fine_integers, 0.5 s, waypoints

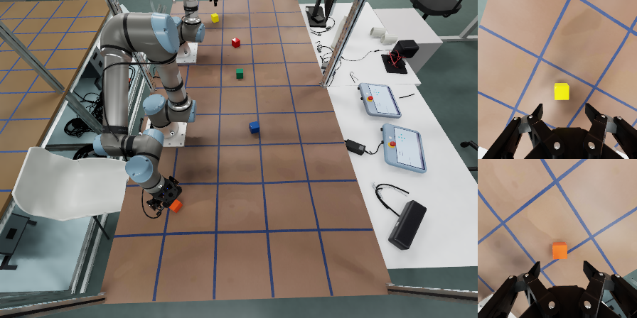R 113 -845 131, -1 -1 -100, -57 -82 1, 88. L 244 837 132, 0 0 -100, 48 -88 0, 88. Camera 427 -1143 1013, 0 49 -87, 100 -2 -1
11260,-84485,13108,29917,-9295,-127,8840,24397,83718,13163,30423,7740,-71,8818

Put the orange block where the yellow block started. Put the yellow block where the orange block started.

11316,-84376,12979,29994,-9322,-98,8801,24411,83649,13031,30442,7736,-65,8840
